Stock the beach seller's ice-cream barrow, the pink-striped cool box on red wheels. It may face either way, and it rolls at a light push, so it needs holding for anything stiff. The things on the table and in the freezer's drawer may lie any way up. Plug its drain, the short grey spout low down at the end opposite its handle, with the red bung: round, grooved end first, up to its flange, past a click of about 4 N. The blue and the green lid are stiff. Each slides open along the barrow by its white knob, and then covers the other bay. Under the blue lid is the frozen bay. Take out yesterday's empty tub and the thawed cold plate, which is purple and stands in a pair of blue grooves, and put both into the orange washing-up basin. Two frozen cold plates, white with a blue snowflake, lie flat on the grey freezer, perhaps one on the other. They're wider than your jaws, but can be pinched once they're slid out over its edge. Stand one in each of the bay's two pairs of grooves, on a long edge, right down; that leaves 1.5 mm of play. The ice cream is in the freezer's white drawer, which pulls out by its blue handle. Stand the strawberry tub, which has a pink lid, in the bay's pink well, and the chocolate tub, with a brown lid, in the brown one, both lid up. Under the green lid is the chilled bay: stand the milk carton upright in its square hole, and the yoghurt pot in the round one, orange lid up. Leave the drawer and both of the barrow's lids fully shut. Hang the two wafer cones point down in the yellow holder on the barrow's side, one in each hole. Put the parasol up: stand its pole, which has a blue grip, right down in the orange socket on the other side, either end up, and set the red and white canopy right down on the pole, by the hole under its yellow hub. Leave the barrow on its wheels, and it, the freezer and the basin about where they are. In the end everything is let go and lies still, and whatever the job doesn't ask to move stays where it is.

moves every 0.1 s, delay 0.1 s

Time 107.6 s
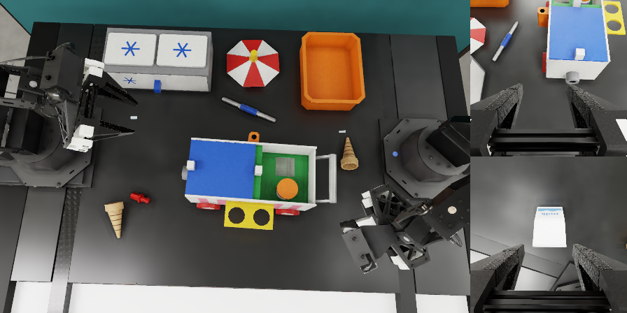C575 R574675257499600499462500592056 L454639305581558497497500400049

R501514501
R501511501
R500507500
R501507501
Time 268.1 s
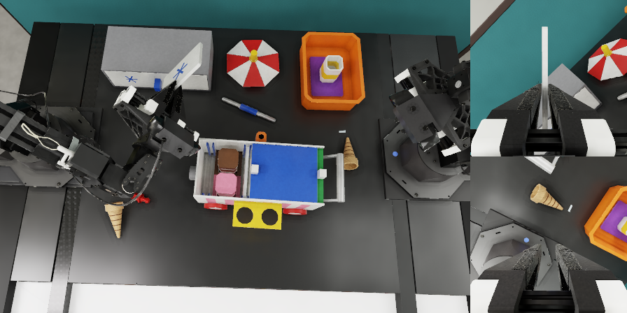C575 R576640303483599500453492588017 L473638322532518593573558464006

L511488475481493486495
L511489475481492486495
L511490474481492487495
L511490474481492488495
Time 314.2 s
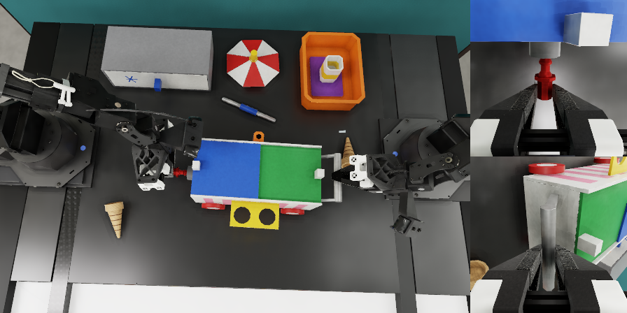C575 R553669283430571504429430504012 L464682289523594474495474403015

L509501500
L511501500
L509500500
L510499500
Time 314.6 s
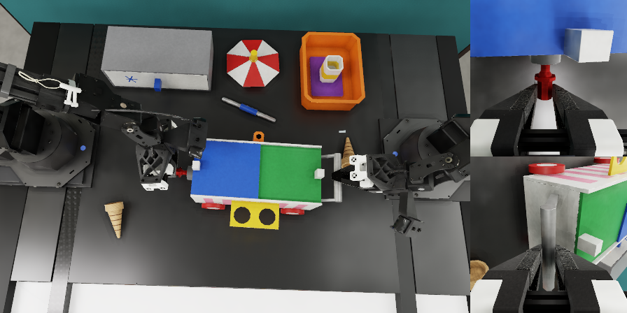C575 R553669283430571504429430504012 L466682289521594474495475403015

L511499500
L512499500
L512500499
L512501499
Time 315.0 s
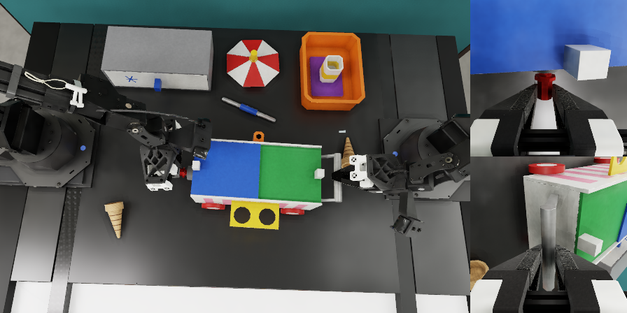C575 R553669283430571504429430504012 L468682289521594474495475403015

L510500500
L506500500
L506500500
L506500500
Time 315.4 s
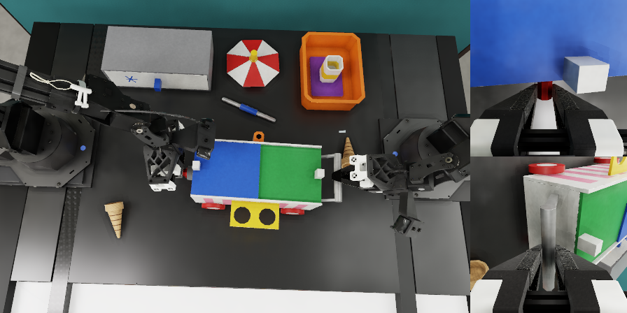C575 R553669283430571504429430504012 L469683288521594474495475403015

L506500500
L506500500
L506500500
L506500500
L506500500
L506500500
L506500500
L506500500
L506500500
L505499500
L505500500
L505500500
R500500500500500500518 L505499500500499499520
R500500500500500500518 L505499500500499499520
R500500500500500500514 L504499500500499499516
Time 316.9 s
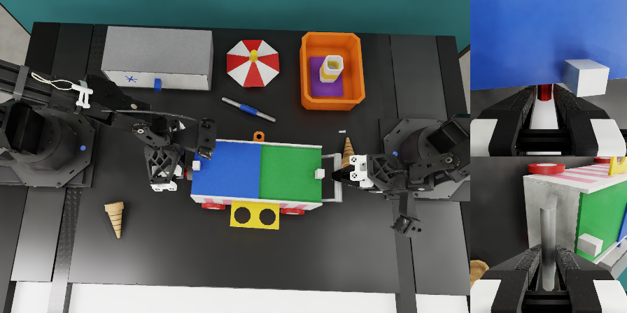C575 R553669283430571504429430504027 L471682288523594474495475403032

L497503500
L497503500
L497503501
L497502500
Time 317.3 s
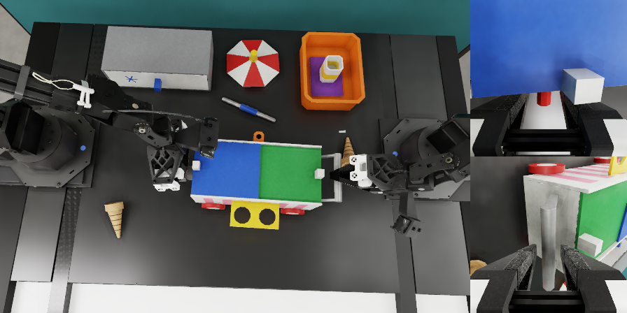C575 R553669283430571504429430504028 L471682288523594474496474403033

L497502500
L497502500
L498501500
L498501500
L498501500
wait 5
R509491500 L497487504
R517482500 L494475507
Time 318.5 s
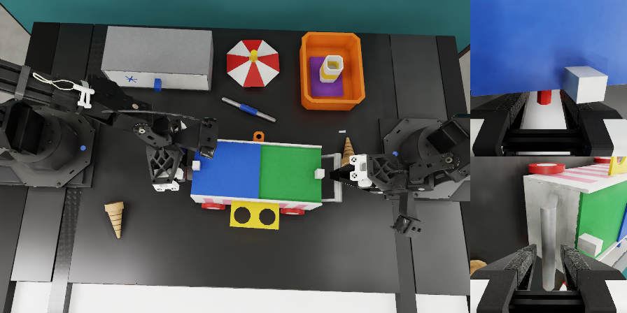C575 R553668284430571505429430505028 L470682288521594474496474403033

R519474501496503502500 L494470508500505498500
R515470503492505504500 L497472508501509496500
R507467510489507505500 L496475505502515495500
R501467515488507504500 L492477502503519494500
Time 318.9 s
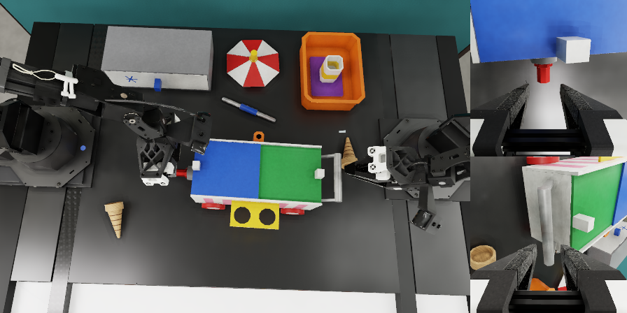C575 R559660286428569504431428512028 L466675290519594473486475404033

R495465521488509505500 L488479500503521494500
R492464524488509506500 L484481497503521494500
R493474515491506505500 L488487498502514496500
R492477513492505505500 L484491496502514497500
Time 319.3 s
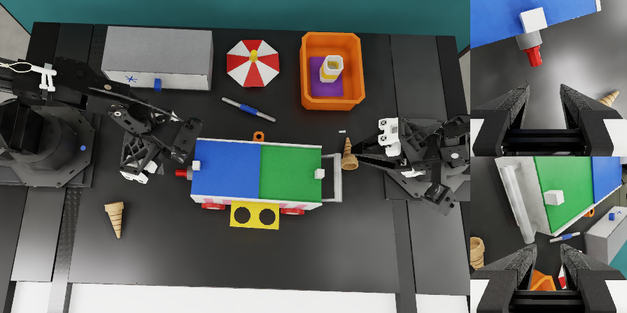C575 R558650294425566503437428528028 L461669290518594471462480410033

R490478512492504504500 L478493493502517497500
R488476516491506505500 L471493489503521496500
R488475516491506506500 L469494487503522496500
R490478511491505506500 L468497486503523496522
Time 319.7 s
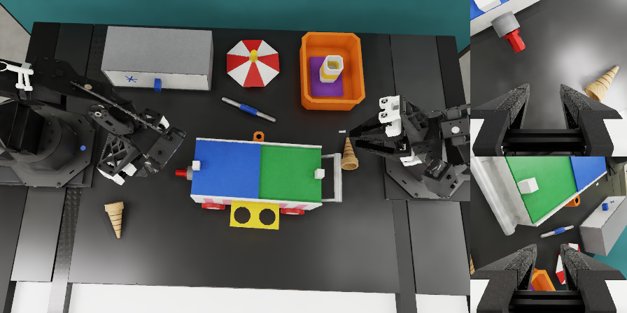C575 R555646299423564503441428536028 L453667287515594471443484419033

R491481509492505506500 L467499486503523497522
R491483507493504505500 L468501486503523497513
R492484506494503505500 L469503486503522497500
R493488504495503504500 L471506486503522497500
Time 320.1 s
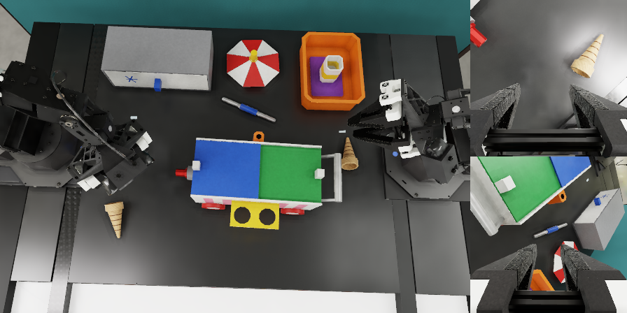C575 R553642302421561502446429545028 L442667282511595470423489437055

R495491501496502503500 L472508485503523497500
R496492499497501503500 L475511486503523497500
R496492499497501503500 L479512487503522496500
R496493500498501503500 L488508492502514498500
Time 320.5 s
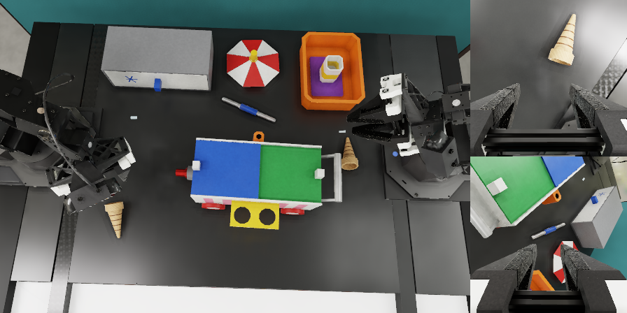C575 R553641303420560502448429548028 L433670278507595471408495460055

R496493500498501503500 L491509493502513498500
R497493500498501502500 L493511494502514498500
R497494500 L494510494501512499500
R498495500 L496510496501510499500
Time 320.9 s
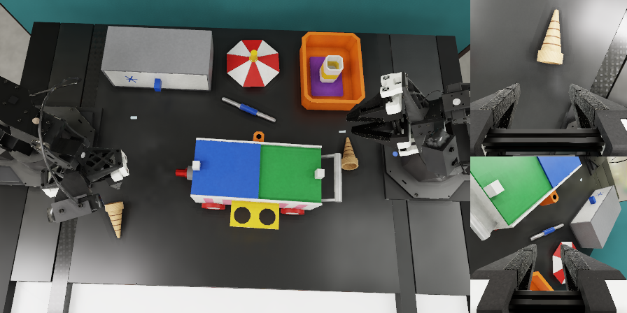C575 R552640303419559502450429550028 L430673276506596472403499476055

R498497500498501501500 L498510496501510499500
R499498500 L499508497501507500500
L499508496501504501500
L499508497
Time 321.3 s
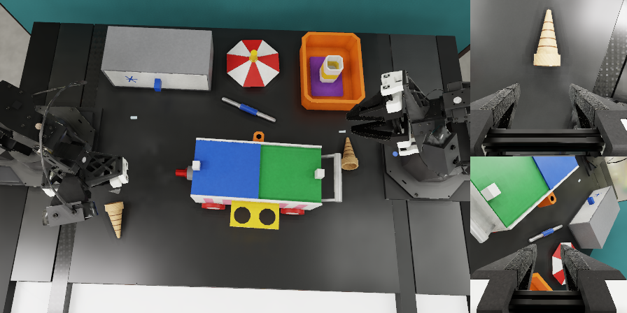C575 R552639303419558502451429551028 L430675275505596472402500482055

L499510497
L499511497500502501500
L499509497
L499507498
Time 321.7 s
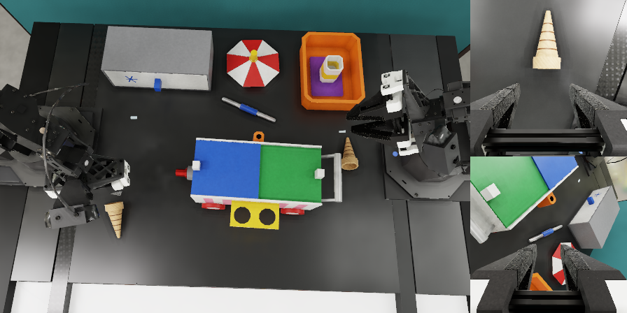C575 R552639303419558502451429551028 L430677274505596472401501483055

L499504498
L499503499
L499503499
L499503499
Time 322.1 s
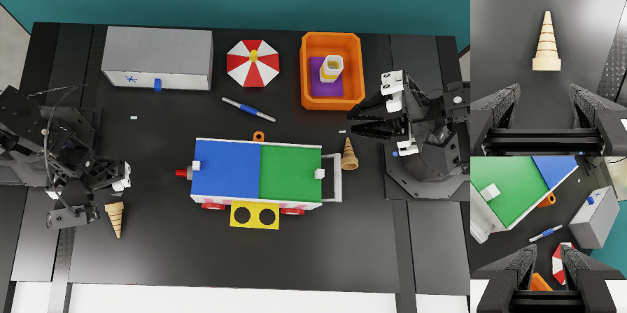C575 R552639303419558502451430551028 L430678274505596472401500484055

hold
hold
hold
hold
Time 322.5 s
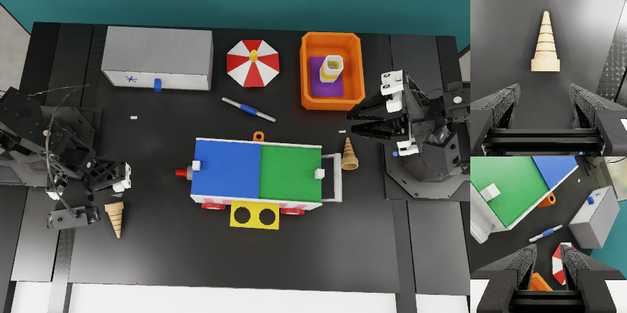C575 R552639303419558502451430551028 L430679274504596472401499484055

hold
L499511497501501501500
L499520495
L499519495
L500517496
L500516496
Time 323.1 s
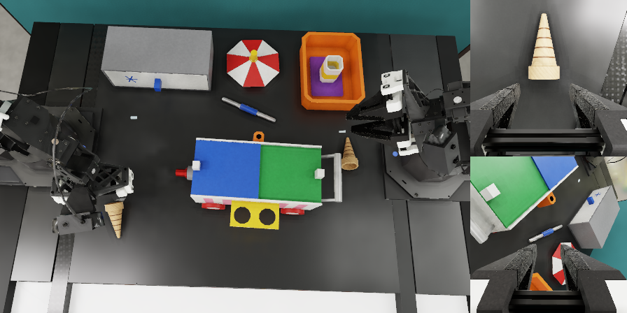C575 R552639303419558502451430551028 L430685272503596473401499485055

L500515496
L500513497
L500510498
L500507499
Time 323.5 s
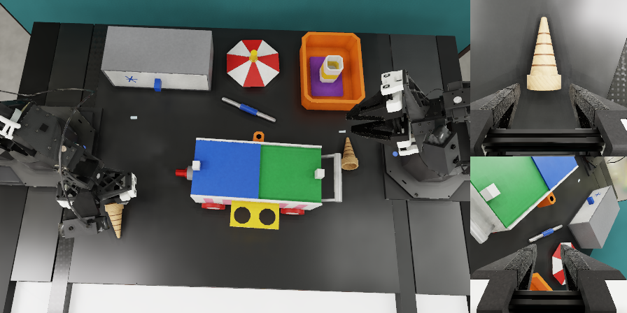C575 R552639303419558502451430551028 L430689271503596473401499485055

L500507499
L501507498
L501508497
L501506498
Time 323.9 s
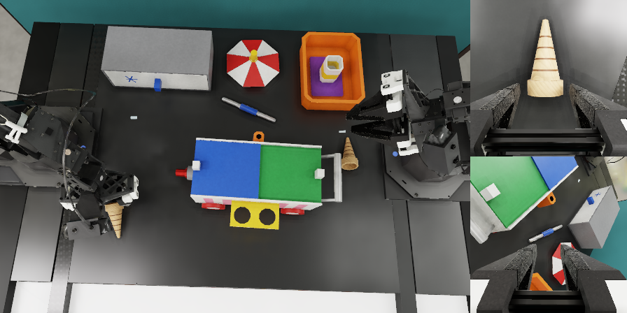C575 R552639303419558502451430551028 L430691270503596473401499485055

L500503499
hold
hold
hold
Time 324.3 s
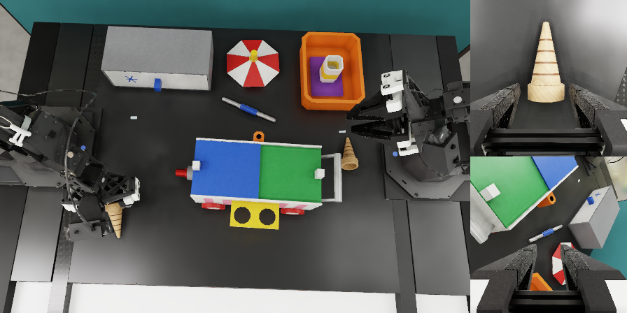C575 R552639303419558502451430551028 L430692270503596473401499485055

L499501500500500499460
L499501500500500499460
L500500501500499500460
L500499501500499500463
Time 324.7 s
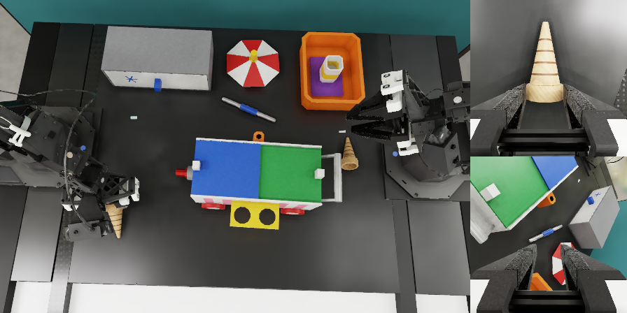C575 R552639303419558502451430551028 L430692270504596473401500485038

L499500501500500500463
L500500500500500500463
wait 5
L500490500
L500481500502501500490
L506475499509503499490
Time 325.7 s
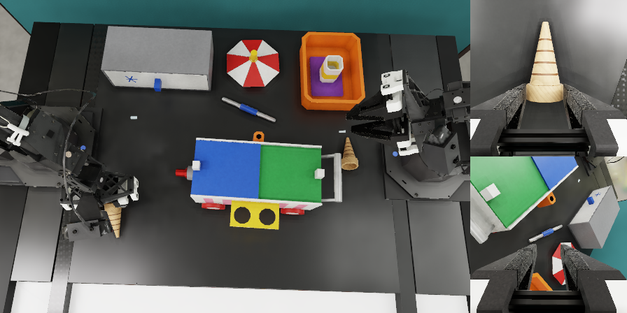C575 R552639303419558502451430551028 L429691271502597475401498485038

L514472497514505497490
L524468496518507496490
L532464496520508496490
L543461496521508496490
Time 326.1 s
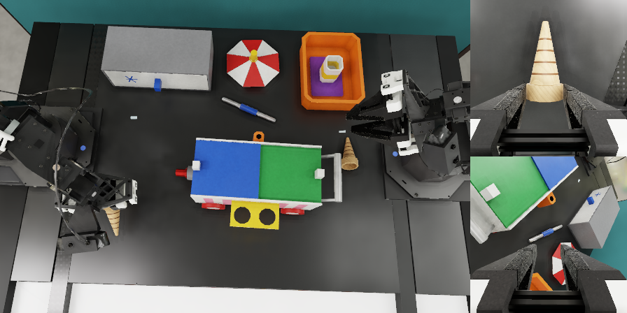C575 R552639303419558502451430551028 L436679271503600498400502493038

L550459495521507496490
L555459495520506496490
L557458494520506496490
L559458494519506496490
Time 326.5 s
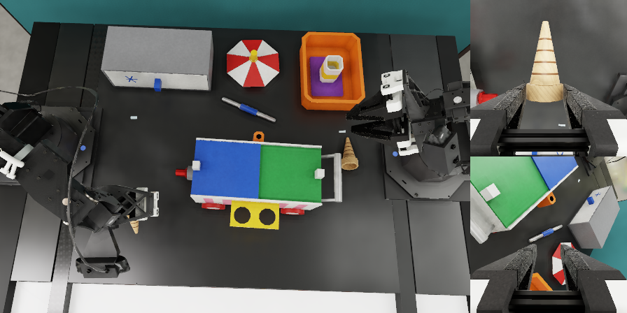C575 R552639303419558502451430551028 L451668270505598520400505500038

L560459494519507496490
L554465495517506496490
L548468495514505496490
L543471496513504497490
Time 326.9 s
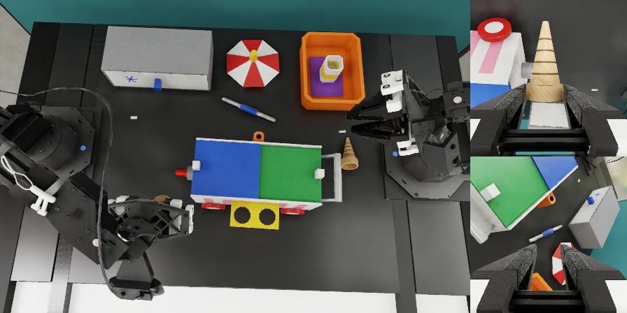C575 R552639303419558502451430551028 L469658268509591540401506509038

L531478497508503497490
L530479498508503497490
L536477498510504496490
L542473498513504496490
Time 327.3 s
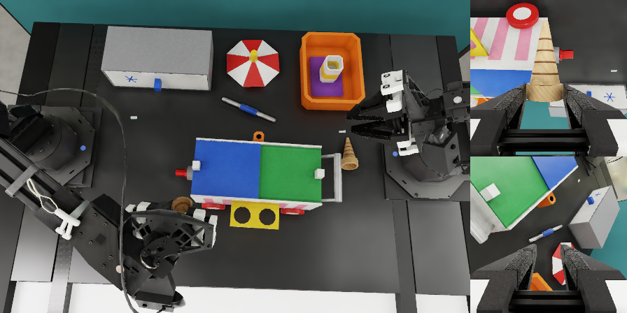C575 R552639303419558502451430551028 L481652267513585552401505516038

L529479500508502496490
L530479501510502496490
L536476500512504496490
L535477501513503496490
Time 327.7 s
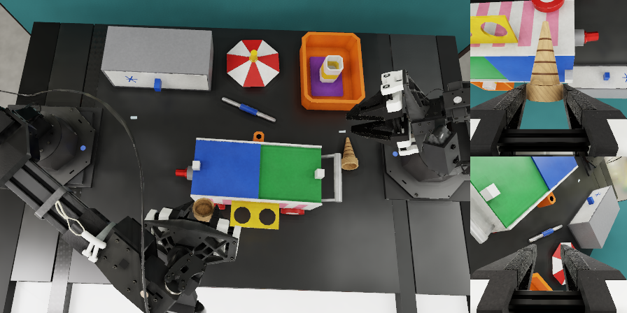C575 R552639303419558502451430551028 L490648266516577561402503521038

L534479501514503495490
L533481501515504495490
L526483501512504495490
L521485500512504495490
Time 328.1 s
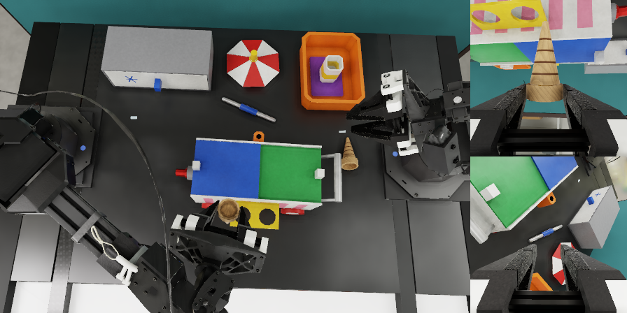C575 R552639303419558502451430551028 L501646266521564574404500527038

L518488501514504495490
L513491500513504495490
L508492499511504495490
L505494499506503496490
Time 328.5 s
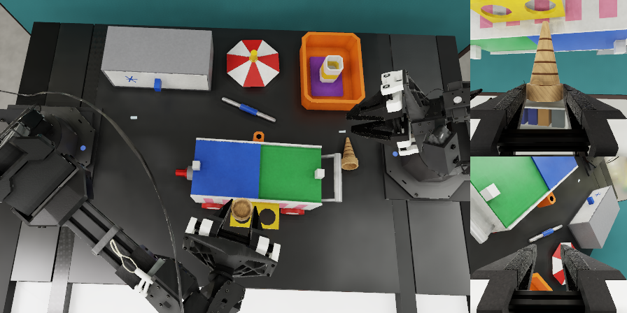C575 R552639303419558502451430551028 L504646266525553581405499530038

L503497500503501497490
L502499501
L501499501
L501498502
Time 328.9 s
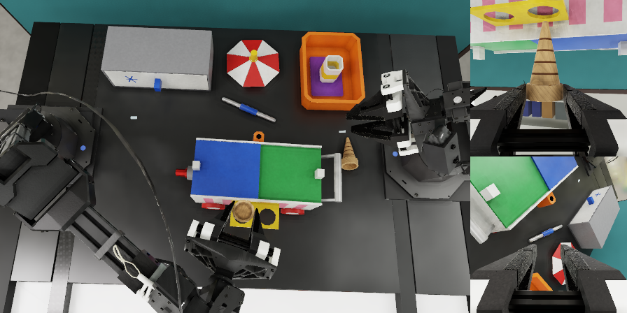C575 R552639303419558502451430551028 L505649266526551582405498531038

L501498502
L502496501
L501494500
L501492501
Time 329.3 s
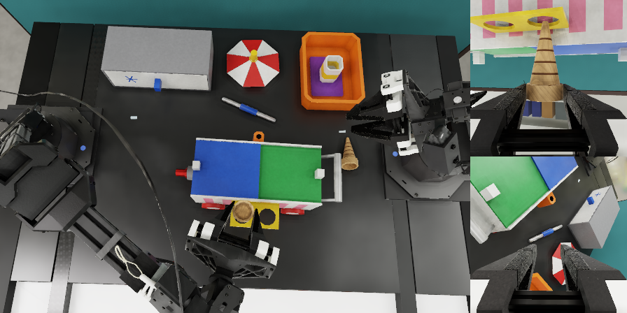C575 R552639303419558502451430551028 L505651266526551582405498531038

L501490501
L501491501
L501491500
L501491501
L501492501
L500493500
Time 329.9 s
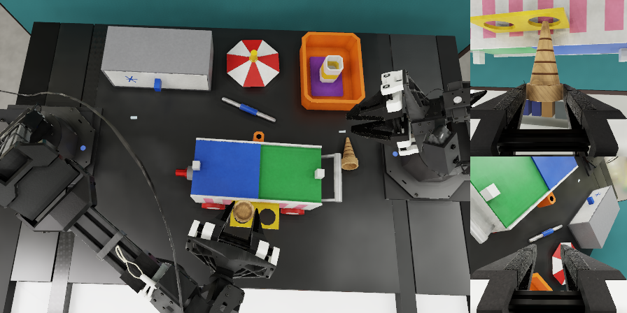C575 R552639303419558502451430551028 L505651266526550582405498531038

L500493501
L500494500
L500495500
L500496500
